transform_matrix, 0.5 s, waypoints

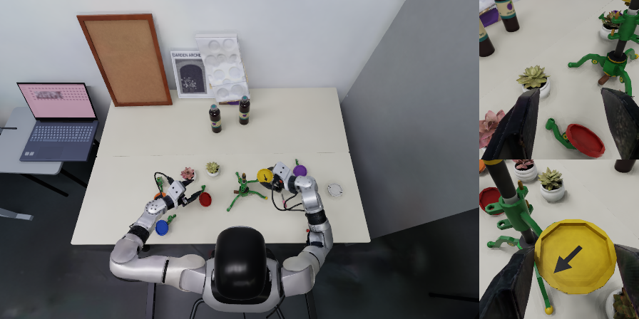R 355 -83 149, 39 78 -50, 89 -45 -2, 62. L 304 185 154, 63 -71 -31, -76 -65 -5, 49. Camera -9 14 1030, 44 1 -90, 3 -100 1
right matrix: 0.242 0.891 0.385 0.355 0.433 -0.454 0.779 -0.083 0.869 -0.022 -0.495 0.149; gripper: 0.062
left matrix: 0.162 -0.759 0.631 0.304 -0.265 -0.650 -0.713 0.185 0.951 -0.051 -0.306 0.154; gripper: 0.049

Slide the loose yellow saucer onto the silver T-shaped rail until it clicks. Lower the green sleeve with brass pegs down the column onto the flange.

right matrix: 0.242 0.892 0.382 0.355 0.437 -0.452 0.777 -0.082 0.866 -0.021 -0.499 0.133; gripper: 0.021
left matrix: 0.163 -0.759 0.631 0.304 -0.264 -0.649 -0.713 0.184 0.951 -0.051 -0.306 0.153; gripper: 0.050
